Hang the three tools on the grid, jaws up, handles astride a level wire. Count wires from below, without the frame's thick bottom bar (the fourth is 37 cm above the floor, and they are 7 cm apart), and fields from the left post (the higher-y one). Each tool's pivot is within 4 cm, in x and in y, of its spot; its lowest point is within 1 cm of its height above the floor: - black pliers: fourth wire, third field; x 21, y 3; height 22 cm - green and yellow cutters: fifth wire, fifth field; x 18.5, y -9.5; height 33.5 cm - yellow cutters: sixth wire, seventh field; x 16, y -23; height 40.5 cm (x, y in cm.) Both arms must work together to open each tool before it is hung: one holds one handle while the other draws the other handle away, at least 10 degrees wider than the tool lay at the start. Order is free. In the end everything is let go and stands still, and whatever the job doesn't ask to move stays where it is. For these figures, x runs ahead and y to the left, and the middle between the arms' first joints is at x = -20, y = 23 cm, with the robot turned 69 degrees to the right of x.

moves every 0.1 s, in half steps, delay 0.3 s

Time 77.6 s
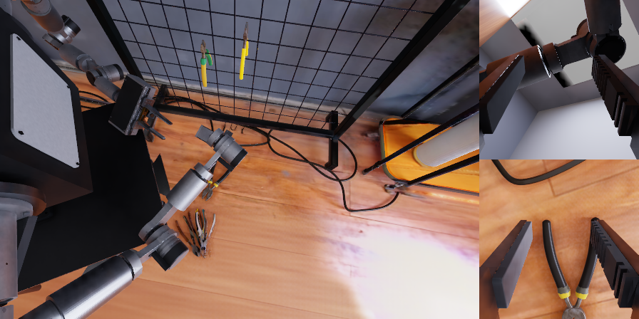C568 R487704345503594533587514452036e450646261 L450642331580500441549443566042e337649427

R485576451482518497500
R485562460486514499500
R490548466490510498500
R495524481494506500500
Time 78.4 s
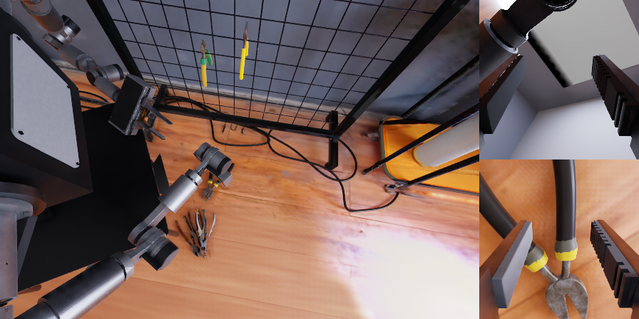C568 R482733326509599507572498430036e443649259 L450642331580500441549443566042e337649427

hold
R503508499
R503518497
R505528498
R505534498
R504536500
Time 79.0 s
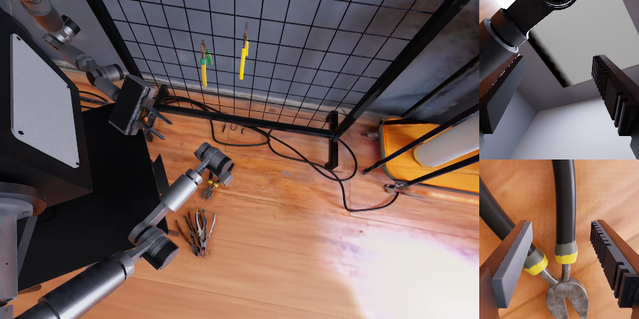C568 R482734327509599507572498430036e443649260 L450642331580500441549443566042e337649427

R502536501
R502528501
R502522501
R502514501
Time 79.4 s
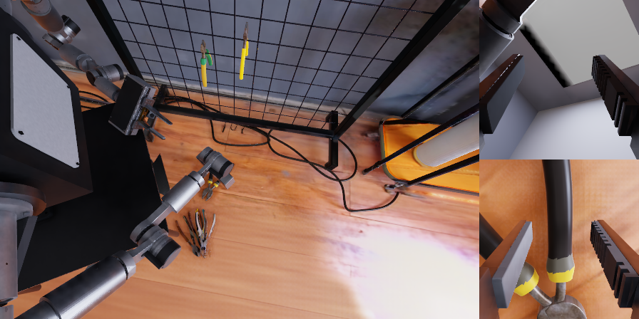C568 R483741326510599506572497430036e444648260 L450642331580500441549443566042e337649427

R502508501
hold
hold
hold
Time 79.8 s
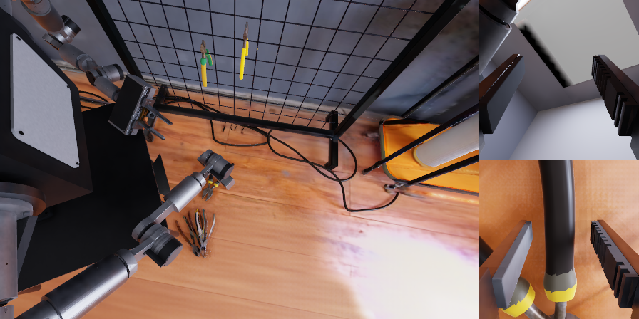C568 R484745326510599506572497430036e445647261 L450642331580500441549443566042e337649427

hold
R497502501499498502500
R497506501
R500504500
R502504501
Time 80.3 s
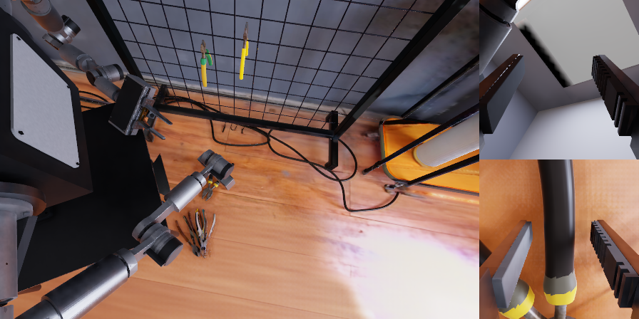C568 R484746326509599506572498430036e446647262 L450642331580500441549443566042e337649427

R502506501
R500506500
R500500500
R500500500
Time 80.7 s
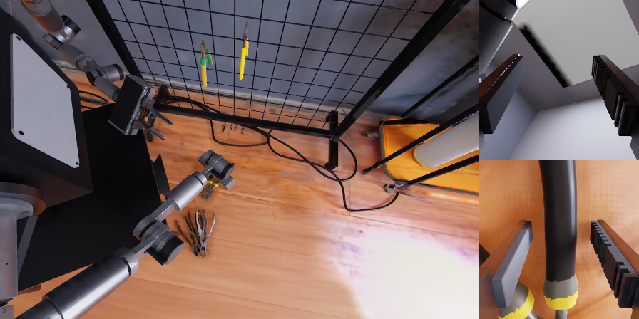C568 R484747326509599506572498431036e446646262 L450642331580500441549443566042e337649427

R500500500
R499498497
R499496497
hold
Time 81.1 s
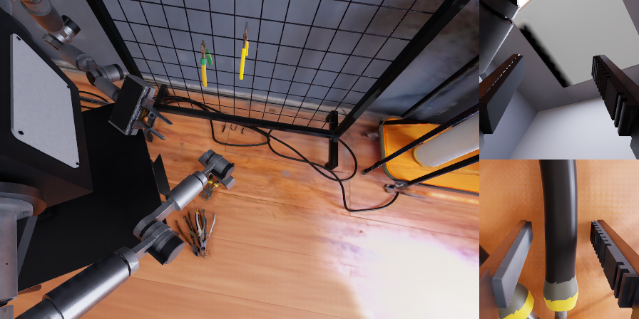C568 R484747326509599506573498431036e447646262 L450642331580500441549443566042e337649427

hold
hold
hold
R500500500500500500464
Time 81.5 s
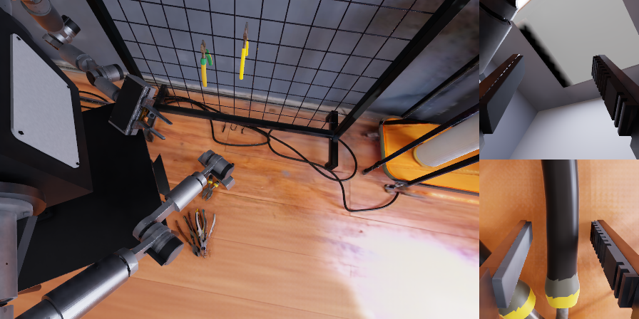C568 R484747326509599507572498431036e446646262 L450642331580500441549443566042e337649427

R500500500500500500464
R500500500500500500475
R500500500500500500483
R500490500500500500483
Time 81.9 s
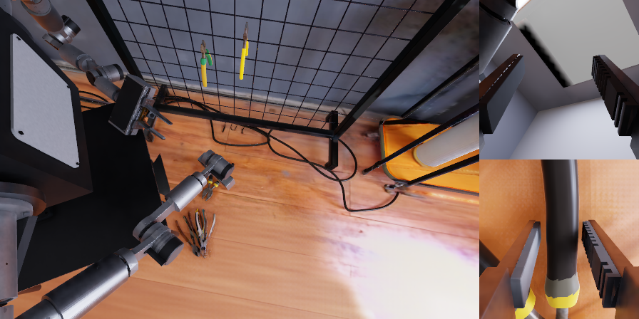C568 R484747326509599507572498431022e446646262 L450642331580500441549443566042e337649427

R500480500500500500483
R501472498
R500464500
R512442502502508501490 L523494502510500491500
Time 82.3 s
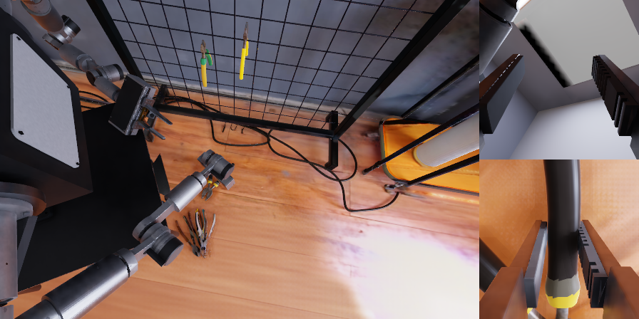C568 R483745326508599507572498431018e446647261 L450642331580500441549443566042e337649427

R525418503504514501490 L545488505522498483500
R532408500505522504490 L559482508531494476500
R541400499507530505490 L568482512536494473500
R545400496507536505490 L559496514542494474500
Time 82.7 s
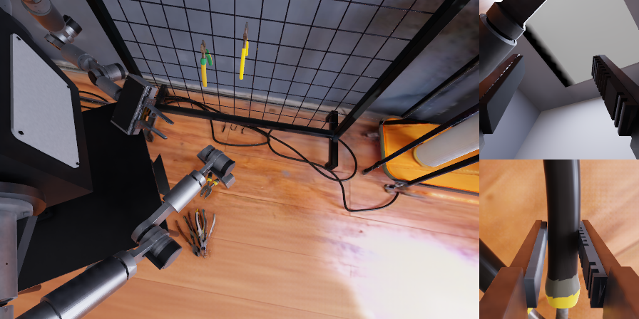C568 R485735326508599507570499428018e445648260 L453641331580499441546438563042e339650427

R545398496508540507490 L549510517548494476500
R542392497512544509490 L538538519553494480500
R537392499513544510490 L531558520556494483500
R522390504512540509490 L533574521557494486500
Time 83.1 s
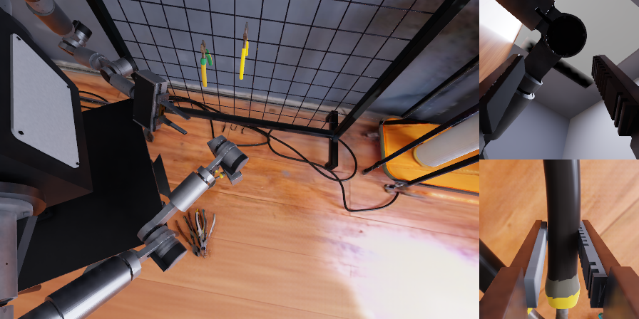C568 R494713326506599510550506414018e450646261 L466640334583501444529414543042e348653424

R508396507510536508490 L534578524554494487500
R491408512509528505490 L538568523547492490500
R483418515507522503490 L541556522542492493500
R480438514505516504490 L536540518533496493500
